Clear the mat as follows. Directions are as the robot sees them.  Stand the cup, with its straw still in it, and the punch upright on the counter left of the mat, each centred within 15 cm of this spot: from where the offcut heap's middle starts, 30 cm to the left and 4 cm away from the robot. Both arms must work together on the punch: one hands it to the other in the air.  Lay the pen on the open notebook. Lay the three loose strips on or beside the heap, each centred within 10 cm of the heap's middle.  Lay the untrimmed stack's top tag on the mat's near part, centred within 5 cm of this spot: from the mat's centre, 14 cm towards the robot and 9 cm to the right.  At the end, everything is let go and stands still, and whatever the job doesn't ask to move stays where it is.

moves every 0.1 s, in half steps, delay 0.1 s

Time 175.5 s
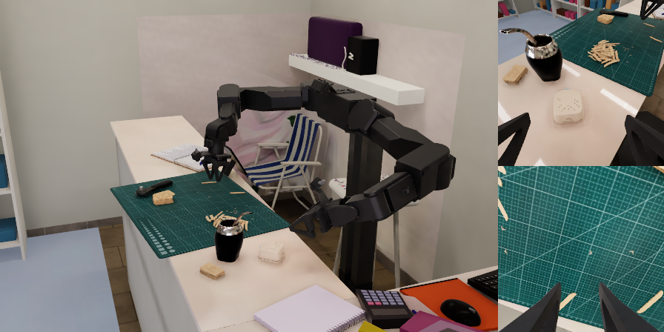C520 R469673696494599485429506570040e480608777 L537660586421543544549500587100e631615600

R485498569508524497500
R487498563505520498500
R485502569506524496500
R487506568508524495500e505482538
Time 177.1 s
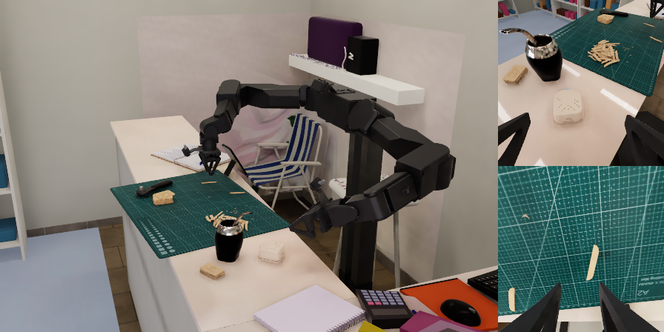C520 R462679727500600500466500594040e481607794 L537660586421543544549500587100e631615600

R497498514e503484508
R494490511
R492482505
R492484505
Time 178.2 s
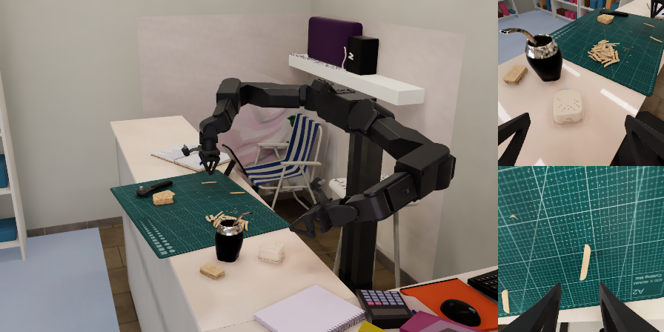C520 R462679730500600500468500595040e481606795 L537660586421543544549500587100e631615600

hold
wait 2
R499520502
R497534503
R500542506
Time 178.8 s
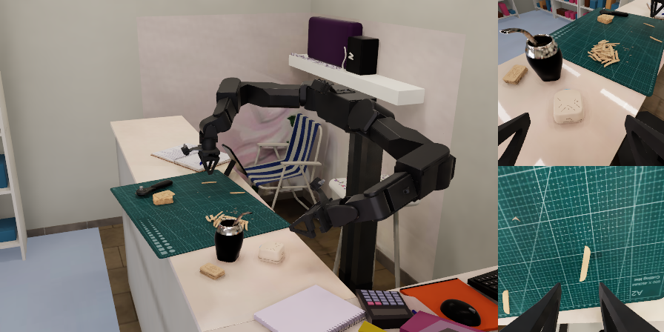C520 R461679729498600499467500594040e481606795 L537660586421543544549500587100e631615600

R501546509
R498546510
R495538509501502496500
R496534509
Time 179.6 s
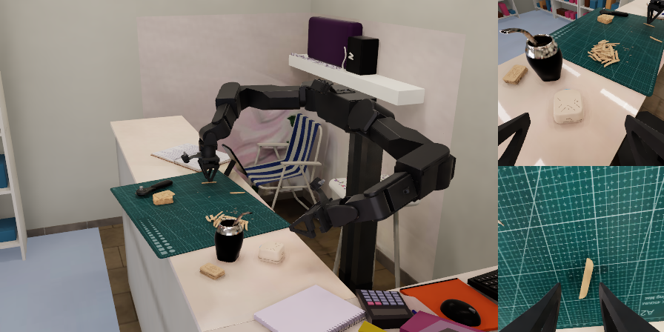C520 R461686729499600498465501594040e481611795 L537660586421543544549500587100e631615600

R499526508
R499520508
R499518508
R499518508
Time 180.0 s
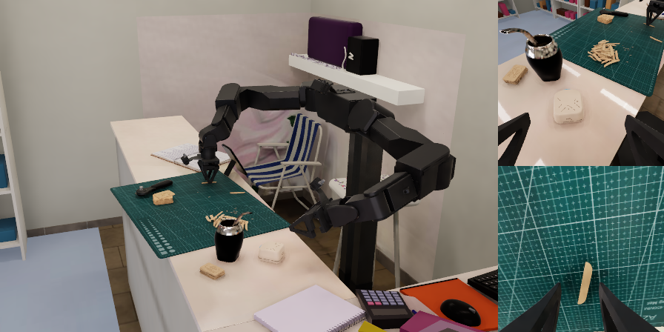C520 R461688730499600499465501594040e481612795 L537660586421543544549500587100e631615600

R499518508
R497518507
R500518506
R500514506
R499510504
R500510504
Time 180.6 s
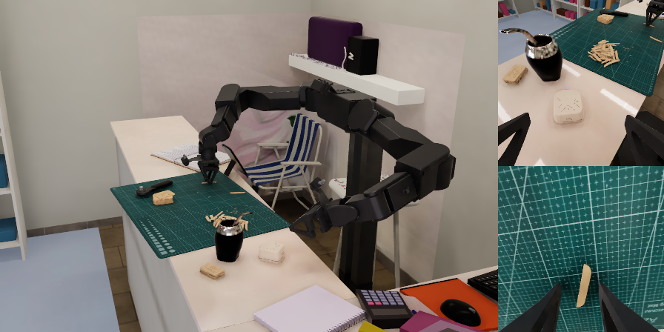C520 R461689730500600499466501594040e481613795 L537660586421543544549500587100e631615600

R500508504
R499508504
R499510504
R499510504
R500510504
R500510504
R500510504
R500510504
R500512504
R499514504
R499510502
R499510502
R499508502
R499510502
R499510502
R499508502
R499510502
R499510502
R499508502
R499508502
R499508502
R499508502
R499510502
R499508502
R500508500
R500508500502500501495
R500508500502500501495
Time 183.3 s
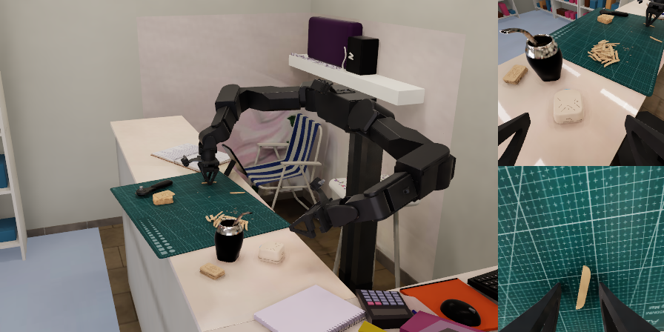C520 R461690730500600499466501594039e481613795 L537660586421543544549500587100e631615600

R502508501501500498490
R502508501501500498490
R504508501501500498490
R506508500501498498490
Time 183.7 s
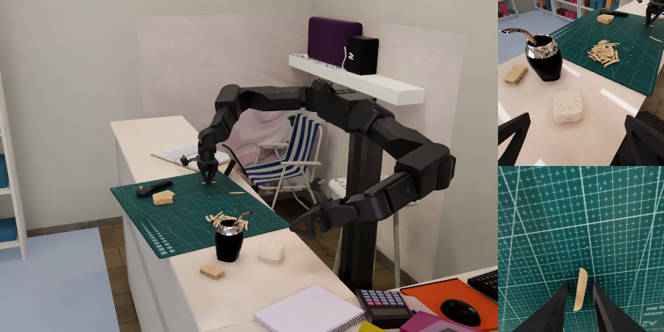C520 R460690730499600499467500594028e481613795 L537660586421543544549500587100e631615600

R507508498501498498490
R509508499501498498490
R509508499501498498492
R509508499501498496493
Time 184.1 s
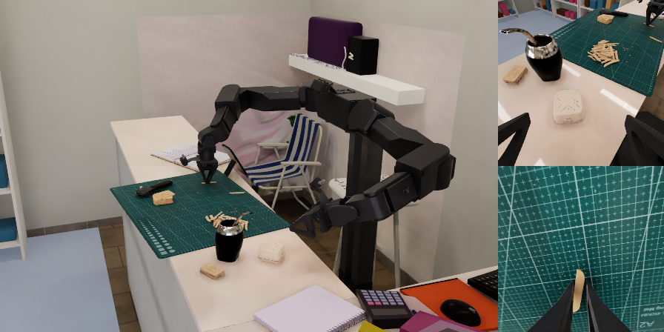C520 R459690731498600499467500595012e481613796 L537660586421543544549500587100e631615600

R510508497501498496495
R509508499503498499495
R509508499503498499495
R509508499501498496495
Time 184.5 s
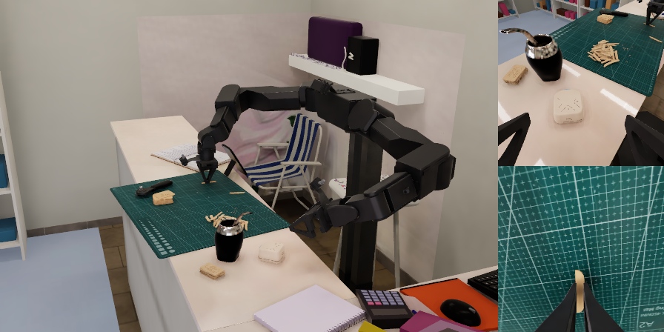C520 R459690731498600499467501595007e481613796 L537660586421543544549500587100e631615600

R510484497501498496505
R509460499
R505438498
R501422492
R499436485496496505500
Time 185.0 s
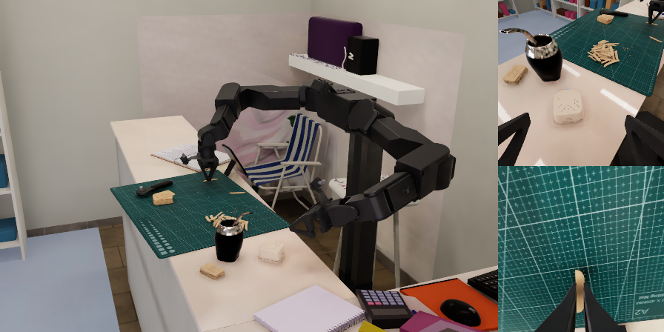C520 R460686732502600501468499595007e481611796 L537660586421543544549500587100e631615600

R502466490497496503500
R507484494
R507486494
R507486494
R507486494
R507486494
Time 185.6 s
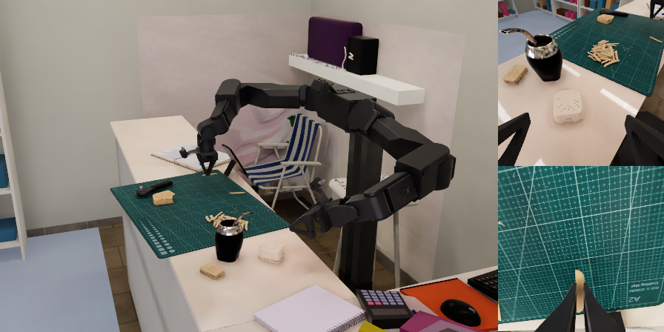C520 R460682731501600501468500595007e481607796 L537660586421543544549500587100e631615600

R504486495
R501488496
R499492497
R498494499
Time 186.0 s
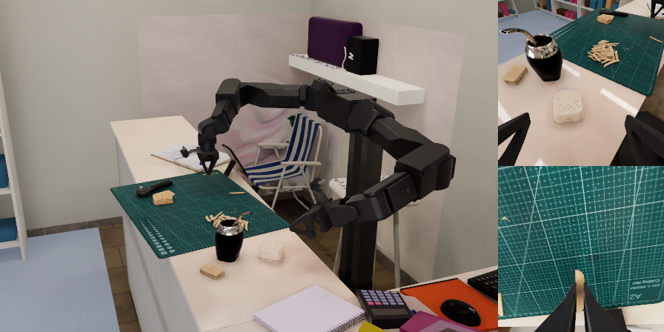C520 R461681731501600500466500594007e481607796 L537660586421543544549500587100e631615600

R498494499
R498494499
R498494499
R498494499
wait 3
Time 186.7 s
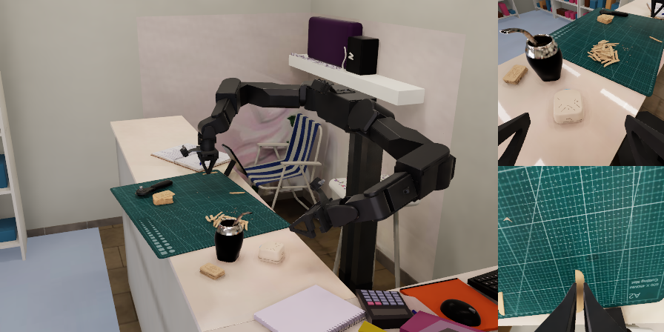C520 R460680730500600500466500594007e481606796 L537660586421543544549500587100e631615600

hold
R509492471497488503500
R517486444496476505500
R520484437495476507500
R524482426495472507500
R525484428493470506500
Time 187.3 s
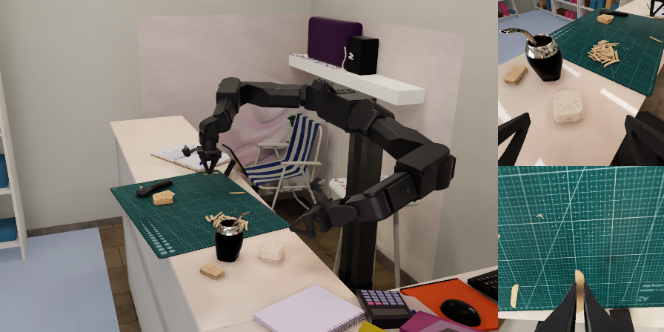C520 R463678723499600497455502589007e481605792 L537660586421543544549500587100e631615600

R518484434493476506500
R518486434493476506500
R517484427493472506500
R515484431495476507500
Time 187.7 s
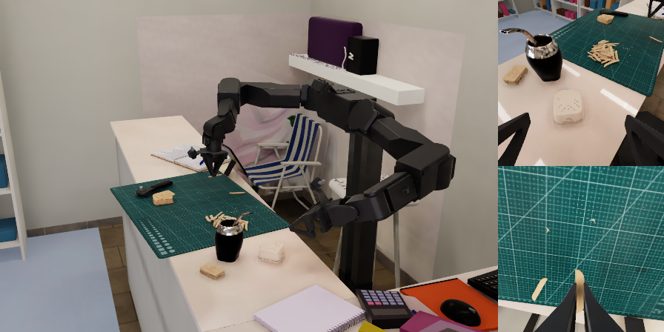C520 R467676712497600493441504581007e480604786 L537660586421543544549500587100e631615600

R511484431495478509500
R510486427493476508500
R510488433493478506500
R509488431493478506500
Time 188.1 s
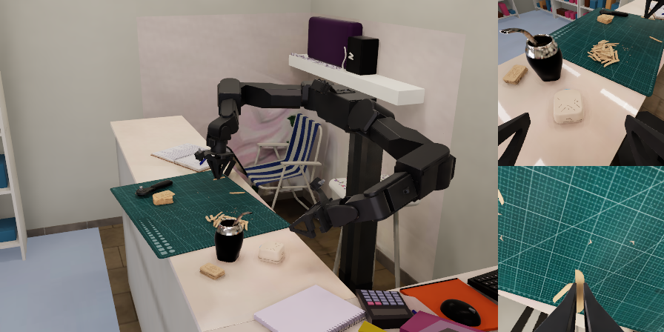C520 R472673697496599488425505565007e480603776 L537660586421543544549500587100e631615600

R508488428493478508500
R509490431493480506500
R514492430493478506500
R509494426493478508500
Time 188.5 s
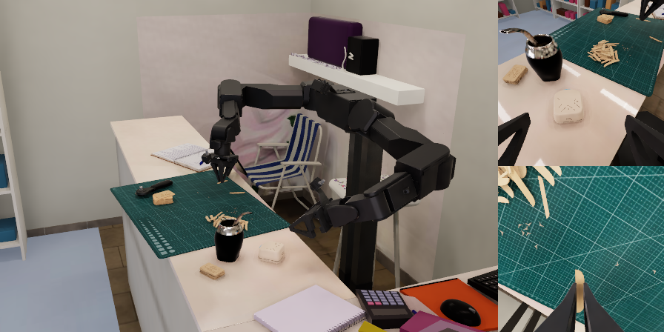C520 R476671685496598483414505551007e481603767 L537660586421543544549500587100e631615600

R508496433493480506500
R511502431493480506500
R510508429493478506500
R512512434494480504500
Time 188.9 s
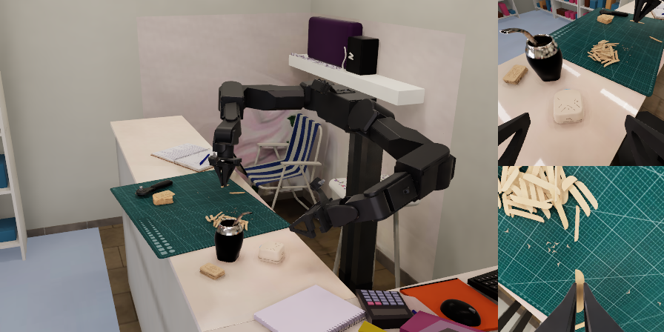C520 R479670672495597477406504534007e483603758 L537660586421543544549500587100e631615600

R515520433494480504500
R511528436494478504500
R513536438497482503500
R512548457500490500500
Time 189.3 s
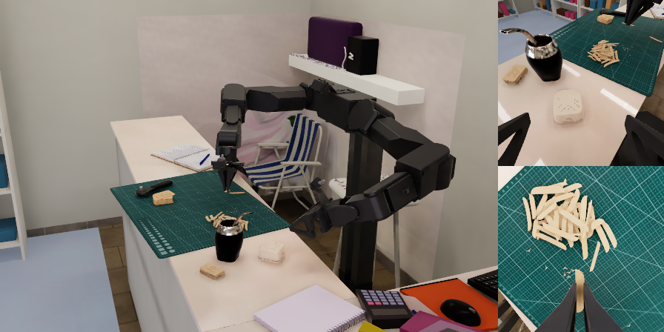C520 R483669659496595470401501516007e486603749 L537660586421543544549500587100e631615600

R506552472500494500500
R502552484500496500500
R503546486503498499500
R506540485503496499500
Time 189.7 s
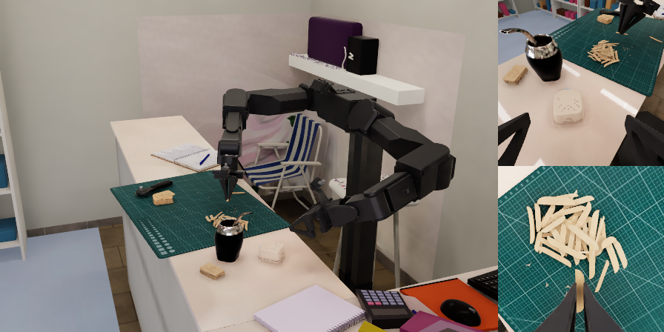C520 R484675653496595469401500511007e488607744 L537660586421543544549500587100e631615600

R508534486e506534485
R504534489500498500500e504534491
R508532490
R505528493
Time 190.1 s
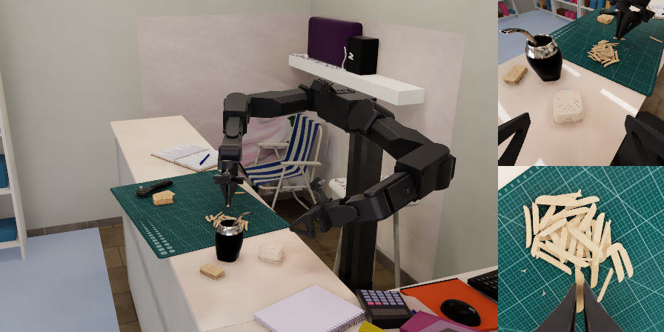C520 R484679652496595469400499508007e489610742 L537660586421543544549500587100e631615600

R507528494
R508530497
R508526497
R506522496
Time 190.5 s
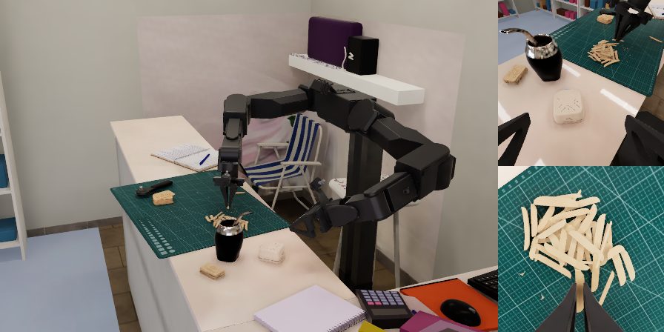C520 R484680651496595468400499508007e489611741 L537660586421543544549500587100e631615600

R506520496
R508520497
R508520497
R508520497
R508520497
R508520497
R508516497
R501506498
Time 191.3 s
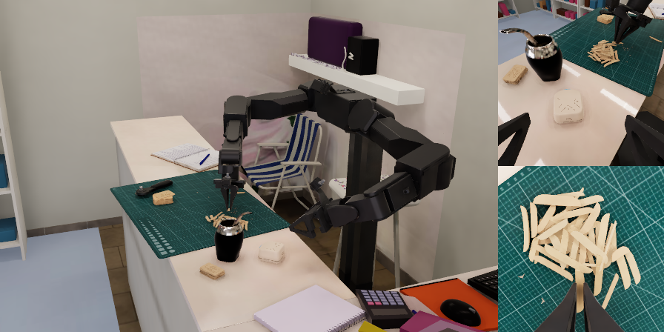C520 R485682651497595469400500508007e489613741 L537660586421543544549500587100e631615600

hold
hold
hold
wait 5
R500502500500500500521 L489502528498498493492
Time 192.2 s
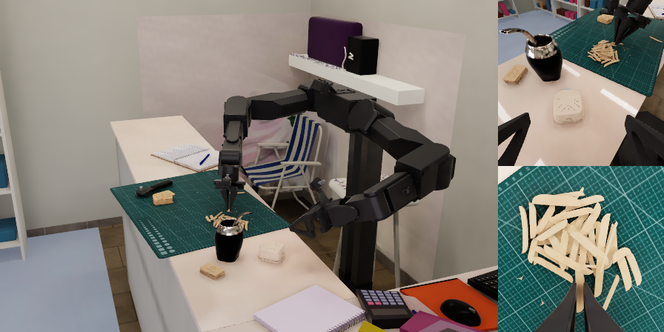C520 R485682651497595469400500508007e489613741 L537660586421543544549500587100e631615600

R500502500500500500521 L479506556496496488492
R502502501500500500514 L482510587496502483485
L491514569501504487485
R494478511501504498500 L490514573501504487485
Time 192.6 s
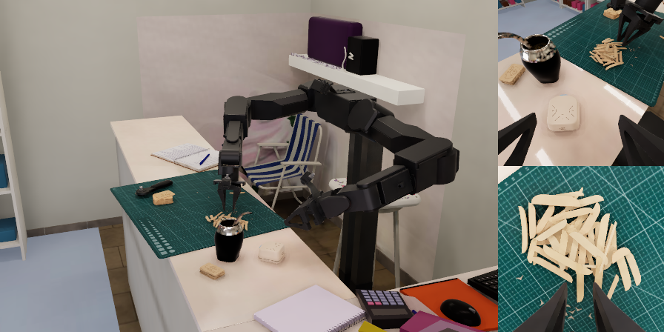C520 R484682651497595469400499508027e489613741 L532659591421549538543500590086e633611601

R487456523501506498500 L483516568497496484485
R480438529498508499500 L483514590497502484485
R481442523497504503500 L490510571502504490485
R472444528497508503500 L488510570502502490485
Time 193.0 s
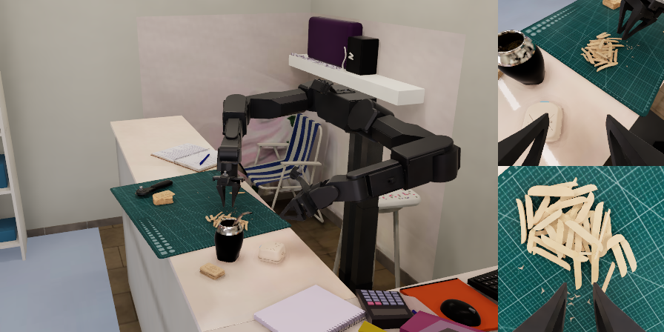C520 R483679655497596471401501512027e488612744 L528661605426557535541498591057e634610601

R474456541497514501500 L480512569499496485487
R465454553497518501500e479482562 L475510593501502487494
R473458539497512501500 L477502579504506495500
R475462533496510500500 L477504579504504495500
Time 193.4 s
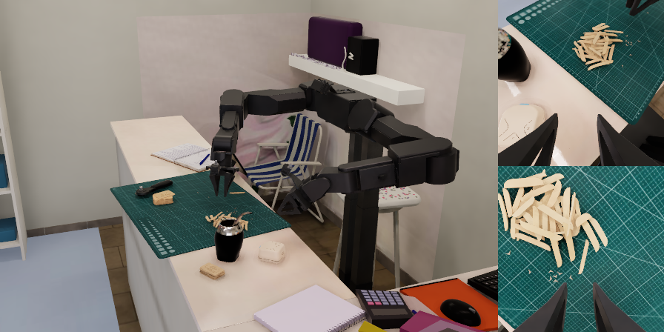C520 R477674662494596472403500522027e485609751 L526664612430566528535497593041e633611601

R470466544497514501500 L473506571498496489500
R468460552497514501500 L468502597500502489500
R469464542497512503500 L473498584503506497500
R470468540497512503500 L476500574501506496500
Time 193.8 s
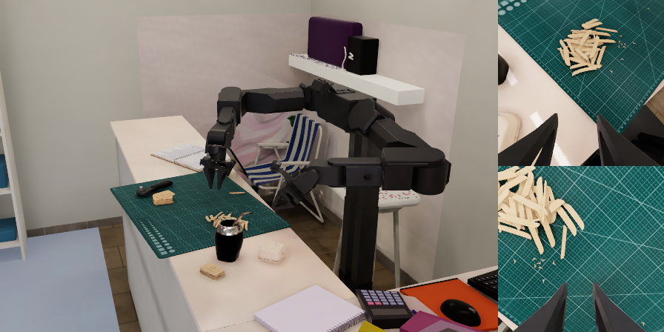C520 R470671671491596472406500533027e482607760 L521665626436572526532495595041e627619599

R472472545497514501500 L479508567496498488500
R468470552497516501500 L467506592500500489500e427554494
R469470542497512501500 L477506583502506494500e442536495
R472472541497512501500 L479504571500506496500
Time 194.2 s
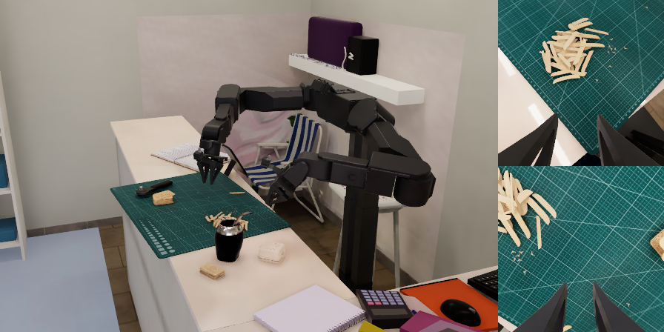C520 R464669680487596473410500543027e481606768 L517666638441578522528494596041e617628599

R470476544497514501500 L479510562496498488500
R468476552497516501500 L467508592500502489500
R469476544497514501500 L475504583502506494500
R471476543497512501500 L482504570501504492500
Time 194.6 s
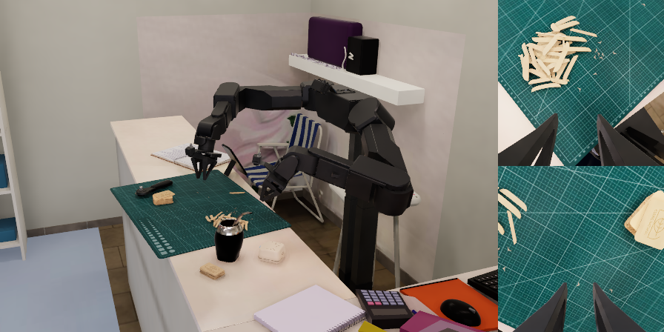C520 R457669689484596475415500553027e480606775 L512668649447583518524494597041e604636599

R470478544497514501500 L479508561496496488500
R465480553497516501500 L467506592500502489500
R469480544497514503500 L478506580500506494500e413498516
R472480541497514501500 L481506568498504493500e415480515
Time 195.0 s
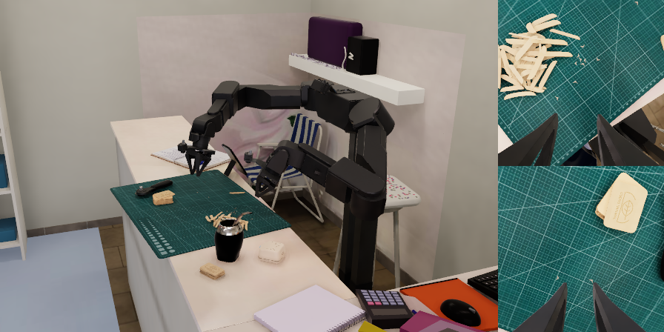C520 R450669698482596477421500562027e480606781 L508670660454587515520494598041e587641603

R470482544497514501500 L484508558495496485500
R463484552497516501500 L470510585497500486500
R468484546497514501500 L478510575499506491500e409480532
R469488544497516501500 L476510557497500492500e418462531
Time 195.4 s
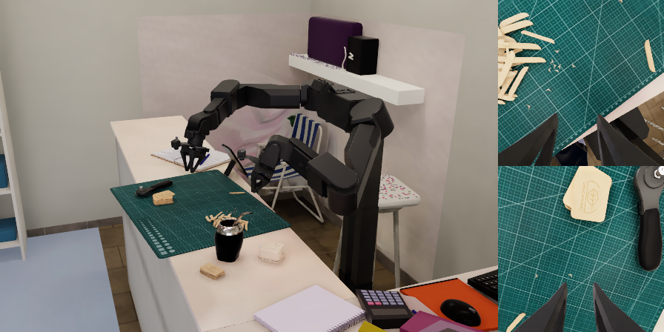C520 R445669705480596479427500568027e480606787 L506671670461591511516495599041e571639607

R465490547497518501500 L480510548492494486500
R459494557497520501500 L470512580497500486500
R464494550498516499500 L478510569499502491500e420472549
R481490527498508499500 L476510551495498492500e428456548
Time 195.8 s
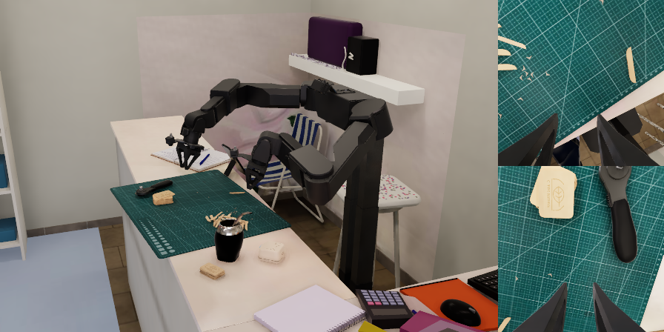C520 R440669713477595480434499575027e481606792 L502673682468594509513495599041e555634615

R494488504 L475508548490494486500
R500490500 L469512576494498487500
R499490502 L481514568498502489500
R499490502 L484512543497498490500e454466547
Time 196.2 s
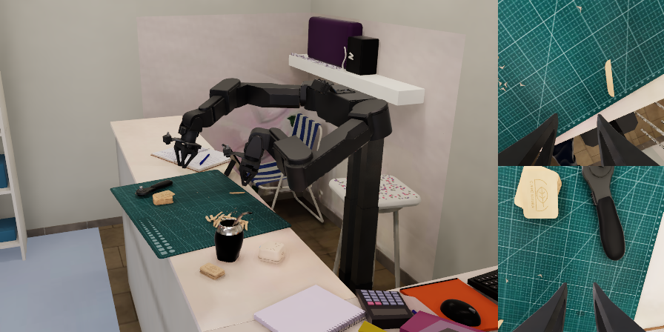C520 R437669717476595481437499578027e481606794 L497674692475597505509497600041e541628626

R500488500 L484508532497494490500e461458541
R500488500 L476498536493500497500
R500488500 L484504541498500495500
R501494498 L494510528498498493500
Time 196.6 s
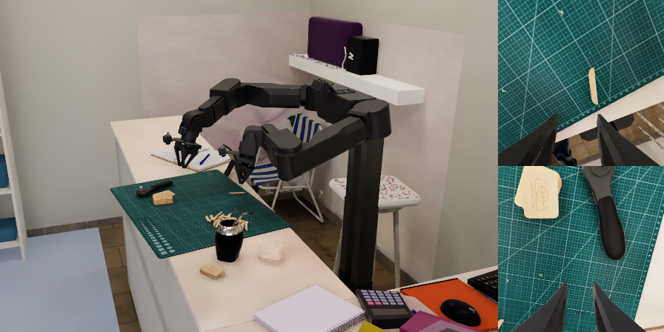C520 R437669717476595481437500578027e481606794 L494676700481598503507498600041e533622634

R501494498 L494508521e479472526
R500494500 L496506522498500495500e479466526
R500496500 L487494518493502502500
R499494497 L489500524498502499500
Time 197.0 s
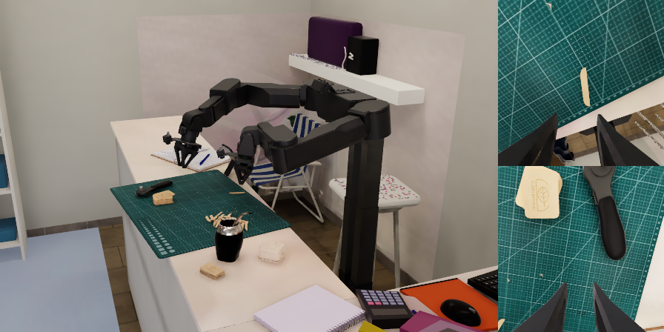C520 R437668717476595481437500578027e481606794 L493677703485599502505499600041e530618638

R499496497 L494508521
R500494500 L496506516499500497500e488484521
R500496500 L499506513e489482517
R500496500 L495496507
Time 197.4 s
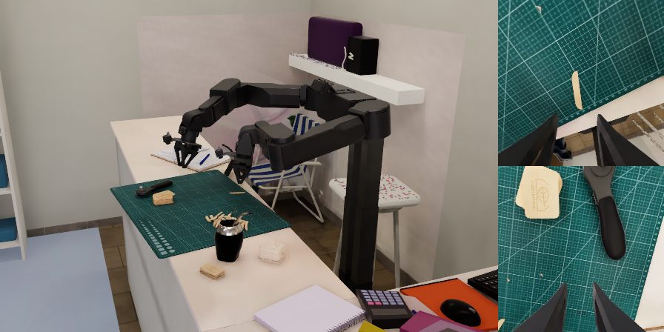C520 R437668717476595481437500578027e481606794 L493678706487599502505498600041e528617641

R500494500 L495498507
R501496498 L497502507
R501496498 L497502507
R500496500 L497502507
R500496500 L499502508
R498494499 L499502508
R501496498 L499500508
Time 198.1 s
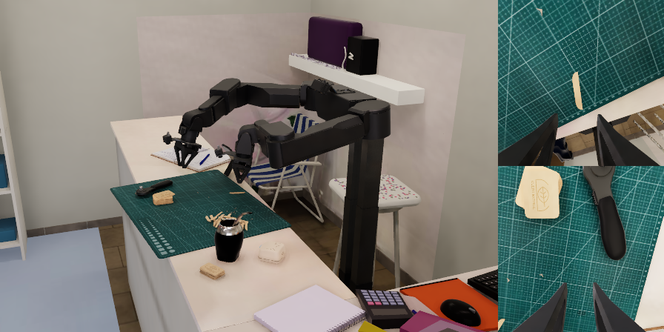C520 R437668717476595481437500578027e481606794 L492677706487599502505499600041e527616642

R500494500 L498500506
R500496500 L500500506
R499496497 L498502506
R501494498 L500500506
R500496500 L500500506
R500496500 L500502506
R500496500 L500502506
R501496498 L500500506
R501494498 L500500506
R500496500 L494522504500500500500
R498496499 L490538503
R499494497 L493542502499496497500
R501496498 L499540502
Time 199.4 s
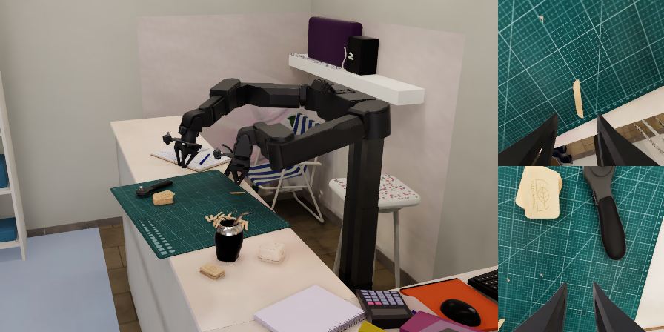C520 R437668717476595481437500578027e481606794 L490680705485599501503499600041e527618642

R500496500 L495530507
R500496500 L496526505
R500496500 L500526504500500500500
R500496500 L498522506
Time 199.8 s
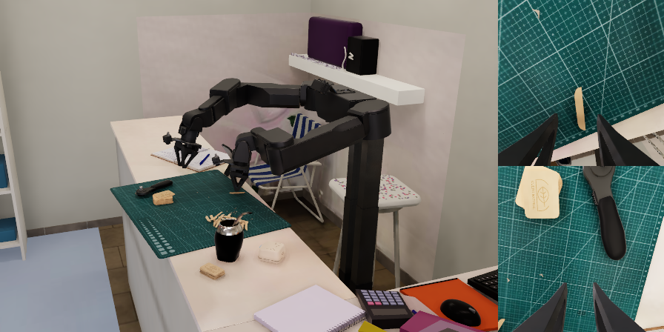C520 R437668717476595481437500578027e481606794 L489685705486599501502499600041e527621642

R501496498 L500522506501498498500
R501496498 L500516504
R501496498 L502516507
R500496500 L499516508
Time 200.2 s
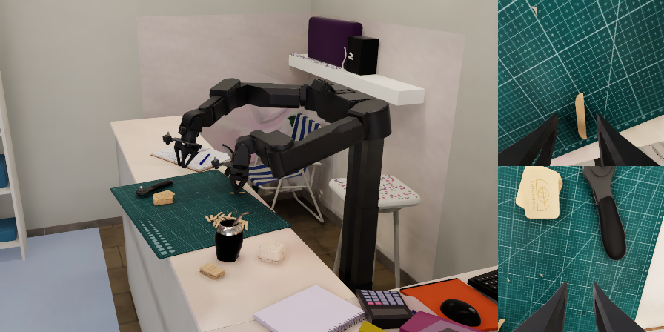C520 R437668717476595481437500578027e481606794 L489688704486599501501499600041e527623642

R498496499 L502514507
R498496499 L503512508
R500496500 L503508508
R500496500 L503508508
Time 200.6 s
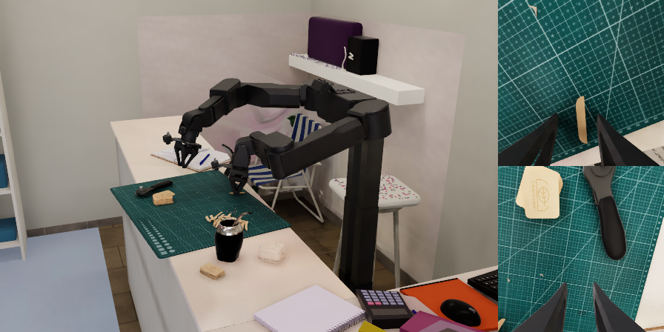C520 R437668717476595481437500578027e481606794 L489689704486599501500499600041e527625642

R499496497 L503506508
R498496499 L503506508
R498496499 L503506508
R500496500 L503506508
R500496500 L503506508
R501496498 L503506508
R501496498 L500504504
R498496499 L501504503
R498496499
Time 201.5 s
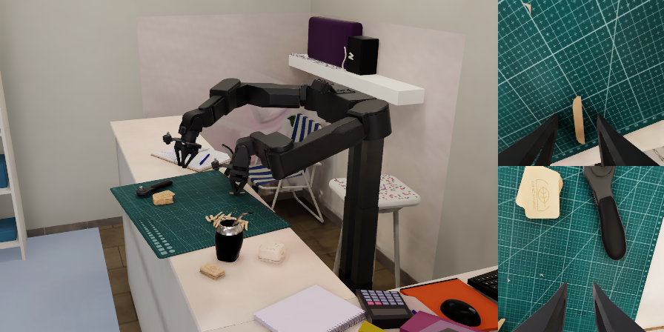C520 R437668717476595481437500578027e481606794 L489689705486599501501499600041e527625643

R498496499
R500496500
R500496500
R501496498
R499496497
R498496499
R498496499
R500496500
R500496500 L500502500
R500496500
R498496499 L500502500500500500495
R498496499 L500502500500500500495
R501496498 L500502500500500500490
R500496500 L502502501501502498490
R498496499 L504500501501502498490
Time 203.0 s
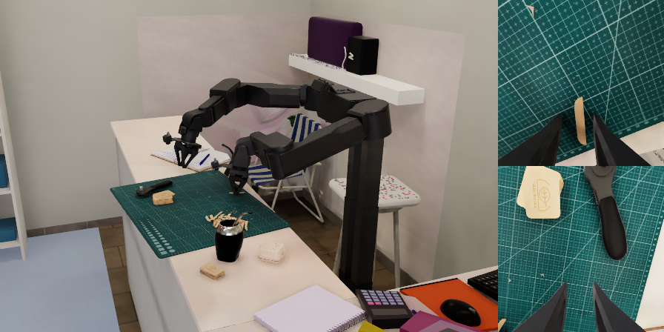C520 R437668717476595481437500578027e481606794 L488689705485599501501499600030e527625643

R498496499 L504500500499500497490
R498496499 L504500500499500497490
R500496500 L504500501501502498490
R501496498 L503500503501502498492
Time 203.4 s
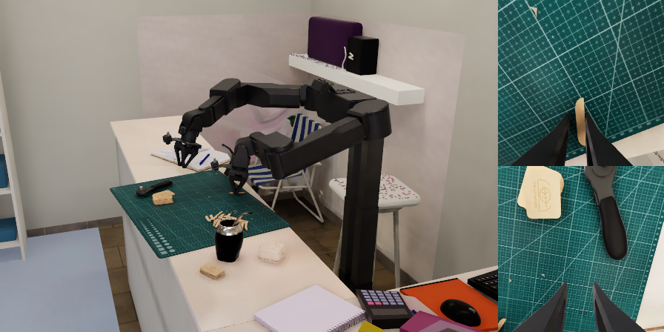C520 R437668717476595481437500578027e481606794 L488689705485599501501500600015e527625643

R501496498 L504500501501500498494
R498496499 L504500501501500498495
R498496499 L506500502501500498495
R498496499 L506500502501500498495
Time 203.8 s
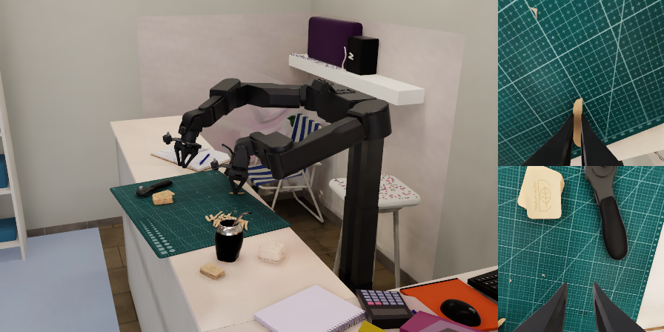C520 R437668717476595481437500578027e481606794 L488689704485599500501500600007e527625643

R500496500 L506500502501502498495
R500496500 L506476502501502498505
R498496499 L504452501
R498496499 L502432501
R498496499 L494416500
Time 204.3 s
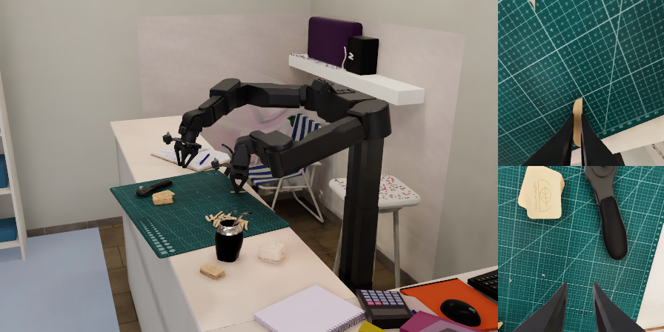C520 R437668717476595481437500578027e481606794 L489687705488599500501500600007e527623643

R500496500 L497442503
L497468503
R498496499 L501484503
R498496499 L501486503
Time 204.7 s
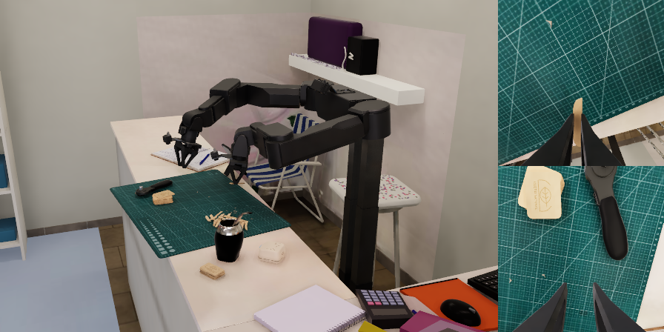C520 R437668717476595481437500578027e481606794 L488680704486599499501501600007e527617643

R498496499 L501486503
R500496500 L501486503
R500496500 L501486503
L501486503
R498496499 L502488501
R498496499 L500490500
R498496499 L499492497
